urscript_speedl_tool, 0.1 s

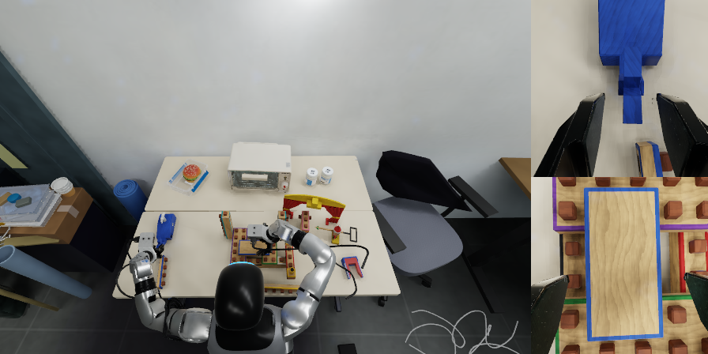R -25 936 412, -51 86 1, 1 -1 100, 80. L -442 971 415, -3 71 70, 100 0 4, 37. Camera 1030, 0 78 63, 100 -1 0

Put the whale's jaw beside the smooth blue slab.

speedl(in_tool([-0.022, -0.036, -0.128, -0.34, 0.59, -0.04]), a=5) # right
rq_move(4) # right
speedl(in_tool([0.000, 0.000, 0.000, 0.00, 0.00, 0.00]), a=5) # left
rq_move(140) # left
